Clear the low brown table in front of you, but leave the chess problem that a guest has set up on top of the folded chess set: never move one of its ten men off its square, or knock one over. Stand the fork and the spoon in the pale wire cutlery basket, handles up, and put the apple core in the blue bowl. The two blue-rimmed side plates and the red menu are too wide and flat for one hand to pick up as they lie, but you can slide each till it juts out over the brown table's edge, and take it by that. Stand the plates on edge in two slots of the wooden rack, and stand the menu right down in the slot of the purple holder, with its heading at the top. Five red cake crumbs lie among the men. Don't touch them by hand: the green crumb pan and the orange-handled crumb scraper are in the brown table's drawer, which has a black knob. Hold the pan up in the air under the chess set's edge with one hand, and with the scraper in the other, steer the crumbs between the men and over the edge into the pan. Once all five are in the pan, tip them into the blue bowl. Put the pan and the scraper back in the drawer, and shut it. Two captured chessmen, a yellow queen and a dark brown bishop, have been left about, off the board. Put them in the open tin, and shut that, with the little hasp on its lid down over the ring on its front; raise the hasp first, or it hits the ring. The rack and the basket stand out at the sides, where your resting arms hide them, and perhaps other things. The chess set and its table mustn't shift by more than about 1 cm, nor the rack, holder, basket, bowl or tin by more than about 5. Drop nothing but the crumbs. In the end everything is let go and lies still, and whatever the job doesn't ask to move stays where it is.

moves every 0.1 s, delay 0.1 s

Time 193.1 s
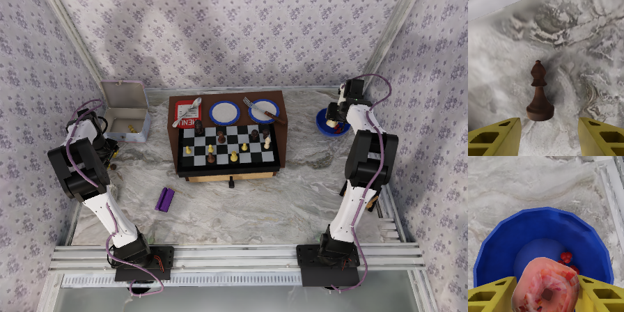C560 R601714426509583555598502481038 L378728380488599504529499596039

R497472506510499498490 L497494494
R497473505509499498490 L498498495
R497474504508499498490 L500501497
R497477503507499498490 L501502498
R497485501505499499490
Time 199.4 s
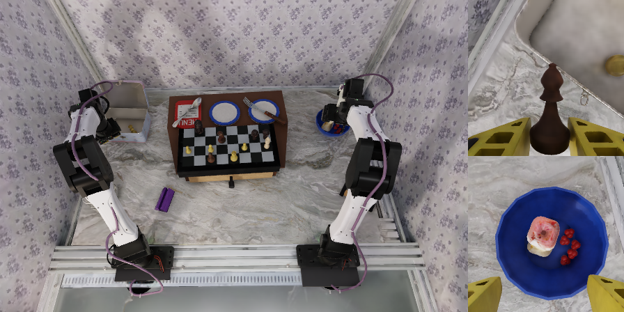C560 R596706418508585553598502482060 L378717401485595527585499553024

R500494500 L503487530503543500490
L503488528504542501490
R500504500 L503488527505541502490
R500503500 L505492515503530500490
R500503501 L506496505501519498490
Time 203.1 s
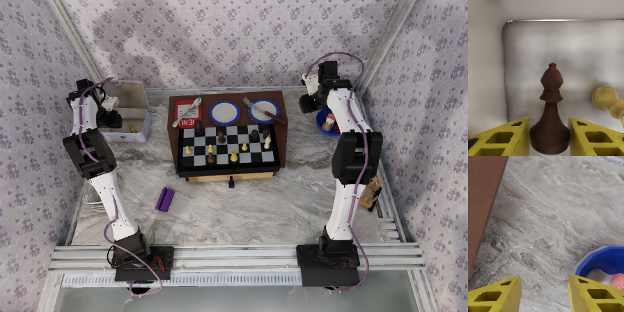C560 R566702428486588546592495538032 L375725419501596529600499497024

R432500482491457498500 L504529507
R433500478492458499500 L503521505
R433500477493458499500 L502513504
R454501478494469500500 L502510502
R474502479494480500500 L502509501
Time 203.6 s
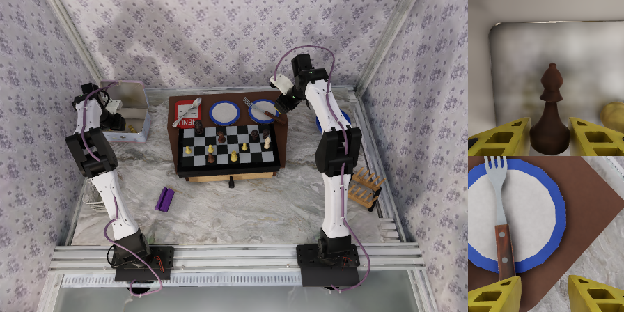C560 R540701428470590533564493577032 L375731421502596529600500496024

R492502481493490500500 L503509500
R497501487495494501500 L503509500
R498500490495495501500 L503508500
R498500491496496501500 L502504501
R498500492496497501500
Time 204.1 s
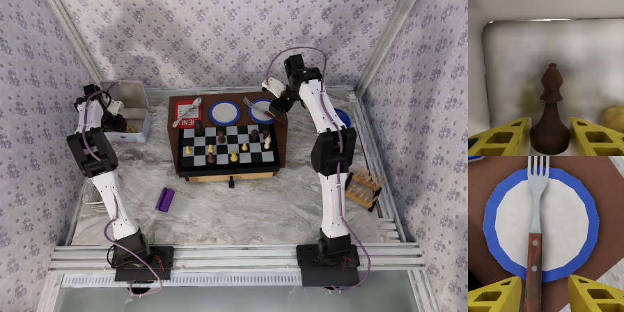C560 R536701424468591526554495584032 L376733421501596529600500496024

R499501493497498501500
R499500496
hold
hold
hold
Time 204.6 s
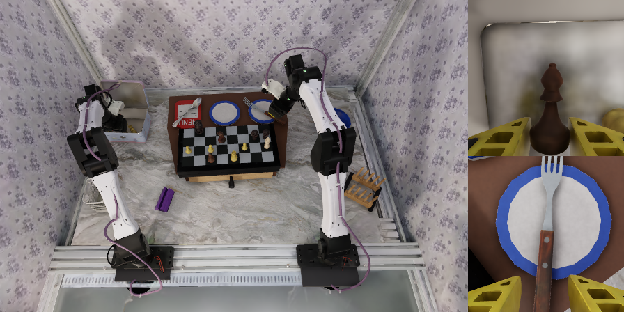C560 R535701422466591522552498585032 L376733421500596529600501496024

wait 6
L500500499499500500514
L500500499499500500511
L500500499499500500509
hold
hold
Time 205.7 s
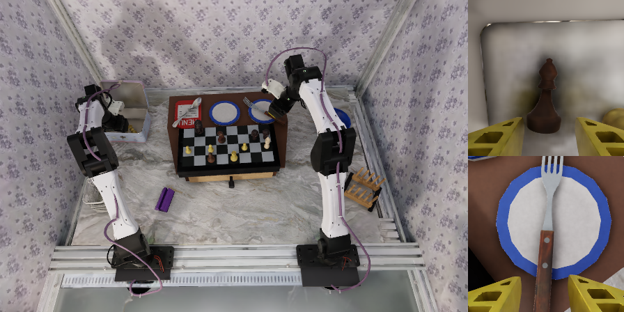C560 R535701422466591522552498585032 L376733421500596529600501496034

hold
L498480493
L497461486499499500500
L497442482
L498425483502500500500
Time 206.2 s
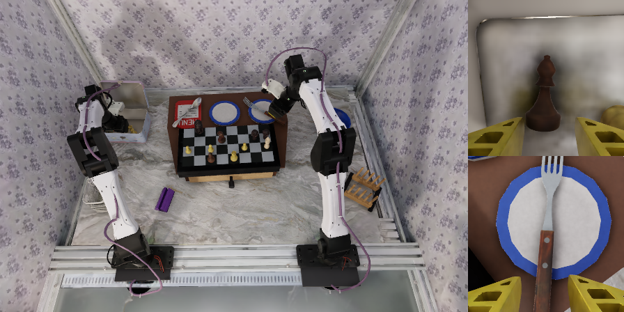C560 R535701422466591522552498585032 L377732420501597526600500496034

L501412501514499501500
L505406517524499502500
L513402533535499501500
L519403544543500499500
L524405546546502497500
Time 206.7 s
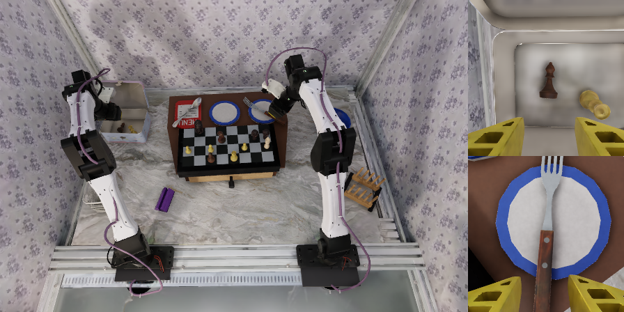C560 R535701422466591523552498585032 L377710422499591540600502499034

L529402546548504497500
L522418537539504498500
L514435526529503500500
L506450517520503500500
L504462509514502500500
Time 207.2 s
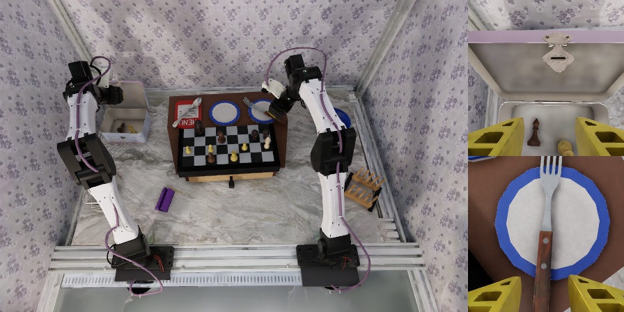C560 R535701422466591523552498585032 L383692432501572569600500498034

L505466506512502500500
L504467505512502501500
L504469504511502501500
L502473503509502502500
L501482503506501501500
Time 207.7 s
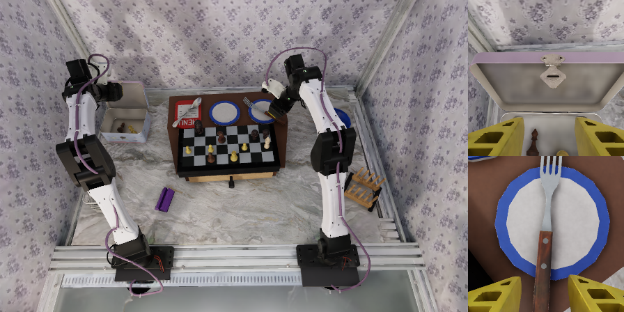C560 R535701422466591523552498585032 L384686434502566575600499497034

L500496502
L500505500
L499507500
L500507499
L499506499
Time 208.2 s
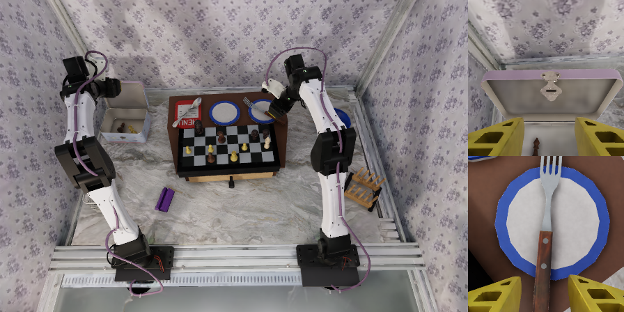C560 R535701422466591523552498585032 L385682434502562578600500496034

L499506499
L499506500
L499505500
L499505500
L499505500
L499505500
L499505500
L500505500
L499504500
L500504500
L500504500
L500512509
L501521519
L501525525
L502520529
L502505526503499502500
L500493524506499503500
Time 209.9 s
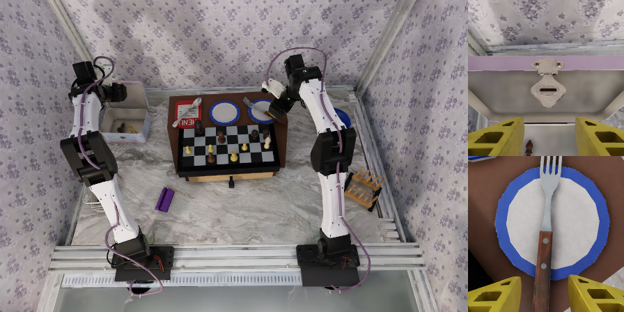C560 R535701422466591523552498585032 L386695439505568573600497496034

L498485517507499504500
L498486512506499503500
L497487510505499503500
L498487510505499503500
L498487510505499503500
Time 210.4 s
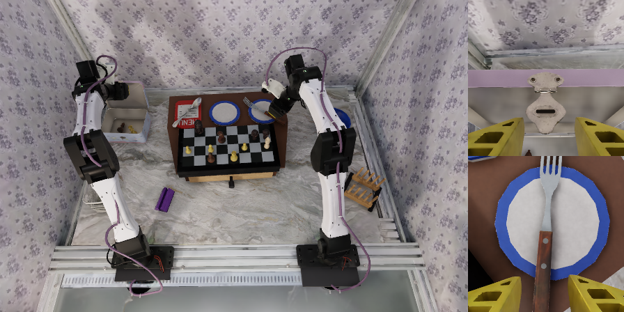C560 R535701422466591523552498585032 L386696442504567574600498496034

L498488509505499503500
L499490508504499502500
L499493505503500501500
L499496503
hold
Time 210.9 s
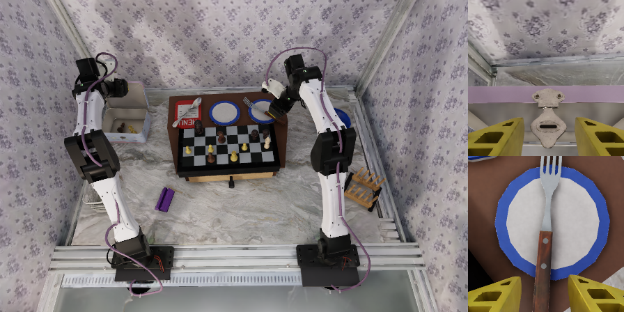C560 R535701422466591523552498585032 L386693444502564577600500497034

hold
hold
L499500500500500500466
L500499500500500500466
L498498493500500500477
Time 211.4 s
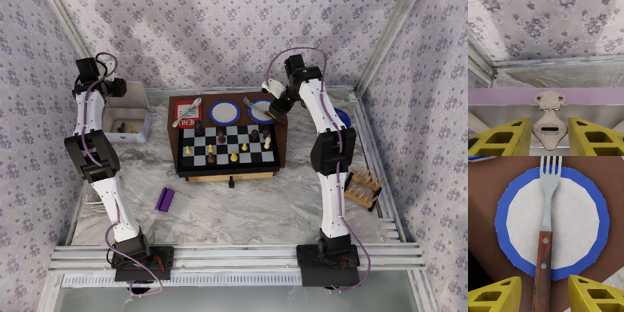C560 R535701422466591523552498585032 L386693444502564577600501497024

L496497487500499500477
L496497478500500500477
L499496469
L499497455
L498499446
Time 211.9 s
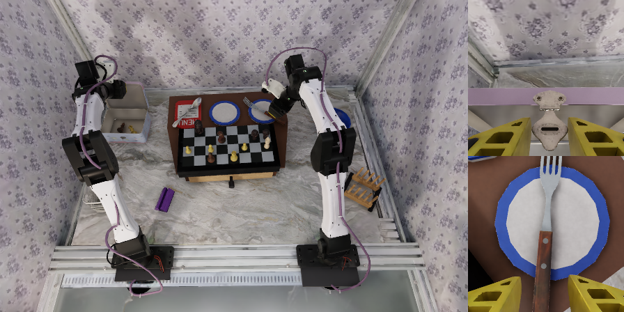C560 R535701422466591523552498585032 L385692441502562578600500498024

L498507437498501500490
L497514433
L497527434
L497535437
L498544447
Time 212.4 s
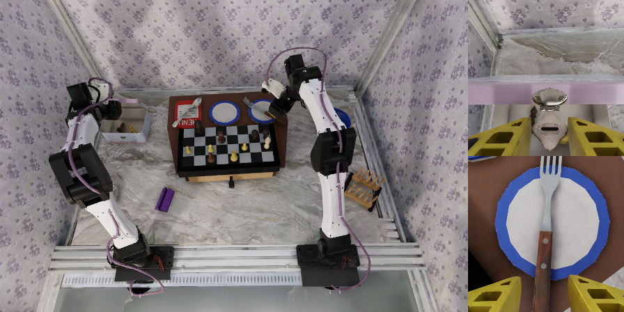C560 R535701422466591523552498585032 L384698418501564577600500499024

L501546457502503501490
L502540472505504502490
L503532483507504502490
L504522495508504502490
L505522500506504501490
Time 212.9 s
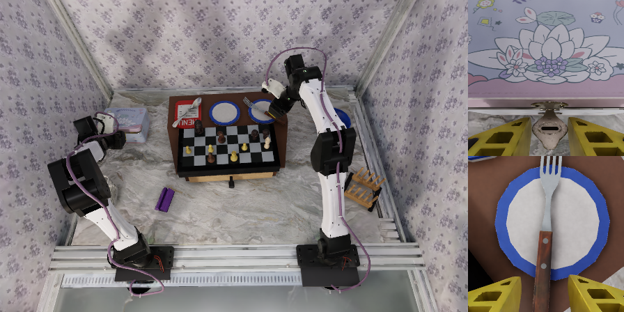C560 R535701422466591523552498585032 L383720404501567575600500499024

L505521501503503500490
L505518499502503500490
L505510498
L504505497
L505502496
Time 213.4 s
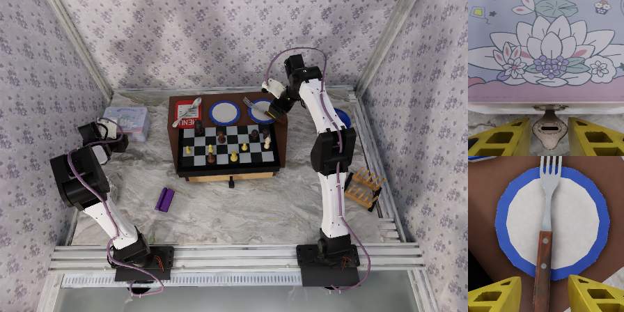C560 R535701422466591523552498585032 L383726405501564577600501498024

L505500495
L505501494
L504501494
L504501494
L505501494
L505501494
L505501494
L505501494
L505501494
L504501495
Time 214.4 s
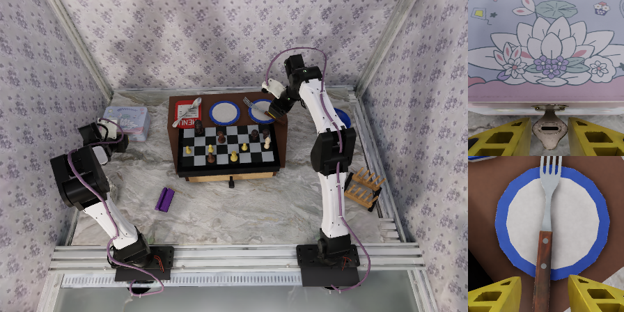C560 R535701422466591523552498585032 L383726406501563578600501497024

L503501495
L502500495
L502500496
L501500497
L501500498
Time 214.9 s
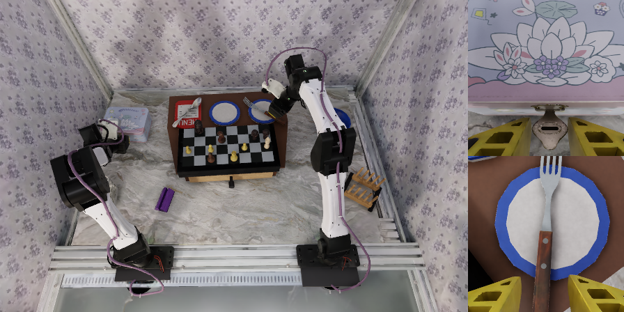C560 R535701422466591523552498585032 L384726405503563578600501496024

hold
hold
hold
hold
hold
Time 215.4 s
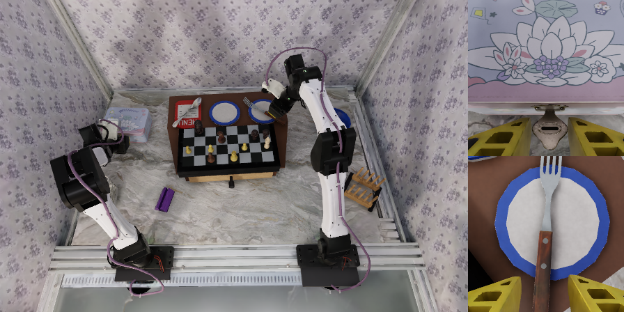C560 R535701422466591523552498585032 L385726404503563577600500496024

L499500501499499500514
L499500501499499500513
L498500500500499500511
L497497502
L497496503
L498497504
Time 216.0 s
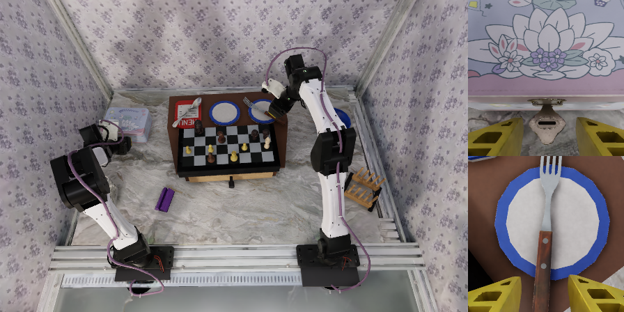C560 R535701422466591523552498585032 L385727403503565576600500496036

L498490503
L498484503501499500500
L498477503
L498472504
L498477504502499500464
L498486503501499500464
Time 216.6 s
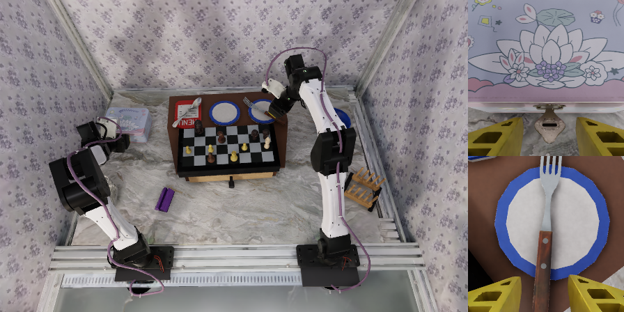C560 R535701422466591523552498585032 L385721404503564577600501496025

L499495501500499499486
L499498501
L499497502
L499497502
L496497502
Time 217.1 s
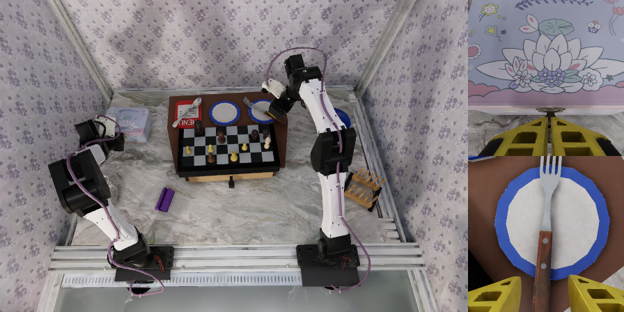C560 R535701422466591523552498585032 L385720404502564577600501496000

L494497502
L495498502
L497500501
L498501500
L498502500
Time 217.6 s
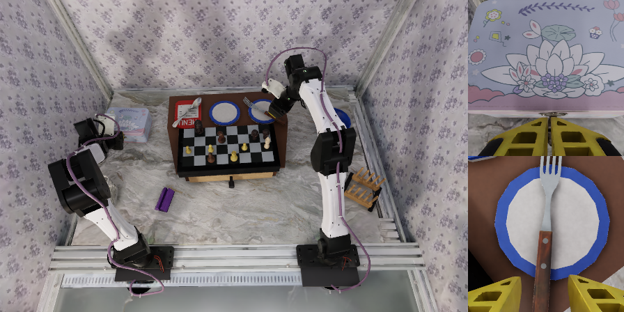C560 R535701422466591523552498585032 L384719404502564577600501496000

L498502500
L498501501
hold
L501502501
L502504500
L502504499
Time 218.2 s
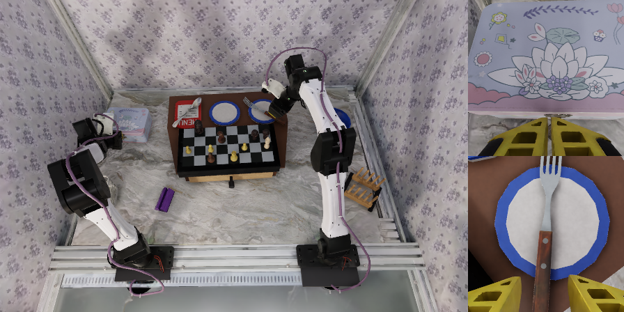C560 R535701422466591523552498585032 L383718405501563578600501497000

L502504499
L502504499
L501504499
L501504499
L501504499
L500504499
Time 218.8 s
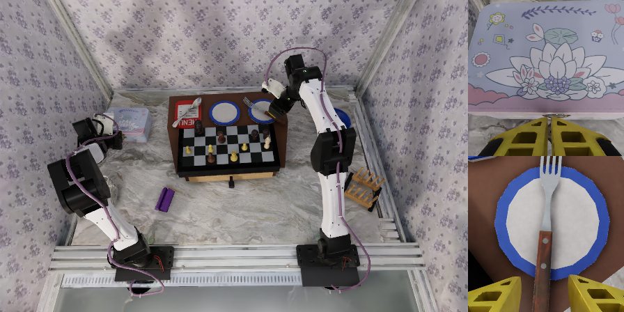C560 R535701422466591523552498585032 L383718405502563578600501496000

L500503499
L500502499
hold
L500505500
L500509500
L500512499
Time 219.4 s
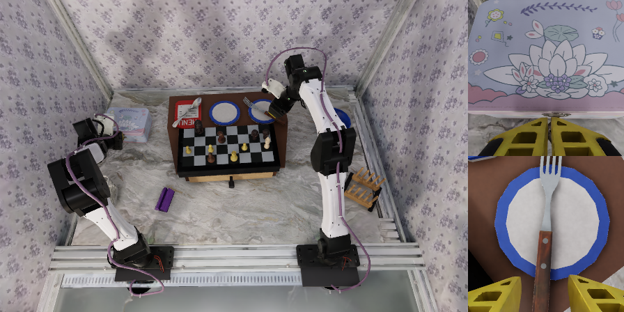C560 R535701422466591523552498585032 L383719404503564577600500496000

L500512498
L499511497
L499511497
L498512499
L498512501502500502500
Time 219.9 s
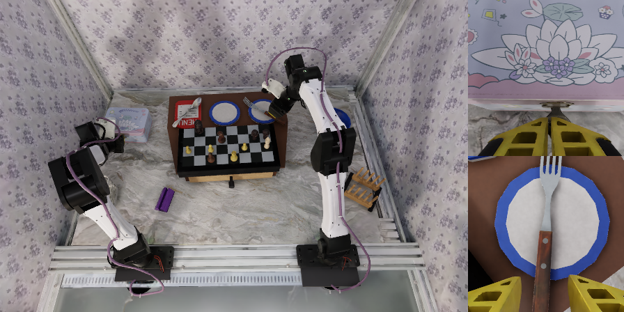C560 R535701422466591523552498585032 L383724403503565576600499497000

L500511504503500502500
L501510507503500502500
L501508509503501502500
L501506510502500502500
L500501509503500502500
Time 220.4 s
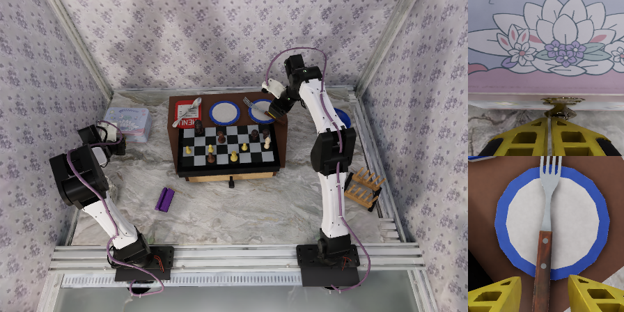C560 R535701422466591523552498585032 L383730404503566575600498497000

L499496509504500503500
L499492509504500503500
L499492509504500503500
L499492508504500503500
L499492508504500503500
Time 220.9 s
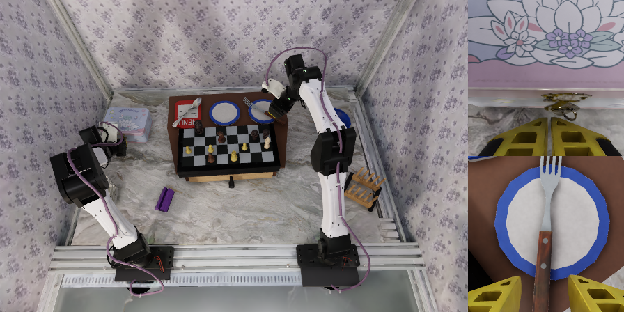C560 R535701422466591523552498585032 L383731404504566575600498497000

L499493507503500503500
L500495506502500502500
L499496504
L498497503
L498498502
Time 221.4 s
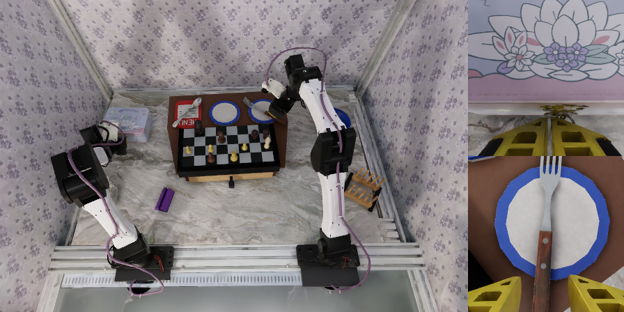C560 R535701422466591523552498585032 L383730405503565576600500496000

L498498502
L499498501
hold
hold
hold
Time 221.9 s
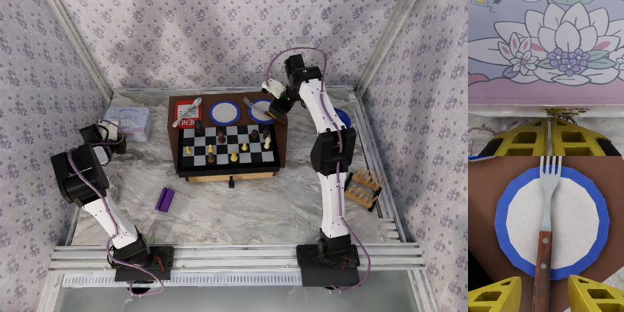C560 R535701422466591523552498585032 L383729406502564577600501497000

L499498489
L497495479
L497493471
L499489464500500500500
L500488472
L504491481
L507497488500503499500
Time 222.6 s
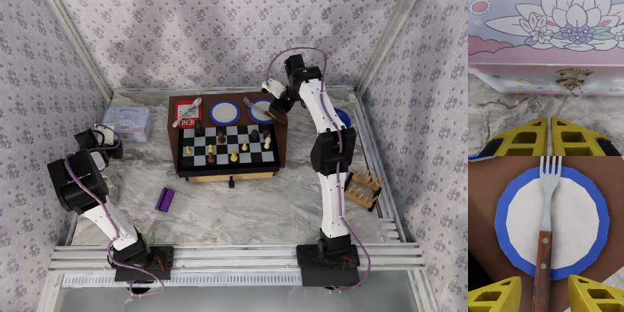C560 R535701422466591523552498585032 L381727400499564577600502500000

L508501488499503498500
L507501488499503498500
L507500489499503499500
L505499491
L503498494
